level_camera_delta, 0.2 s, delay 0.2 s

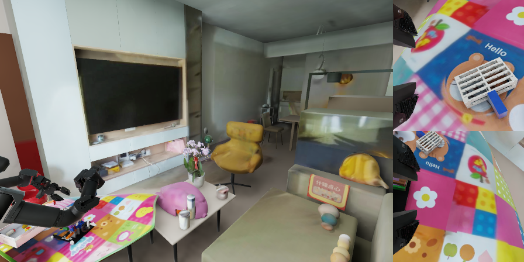R -788 783 1181, -21 86 48, 95 30 -12, 46. L -1114 927 1367, 52 79 31, -79 59 -17, 53. Camera 1021, 0 24 97, 100 0 0

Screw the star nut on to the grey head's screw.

R500500500500500500501 L453508507517527515503
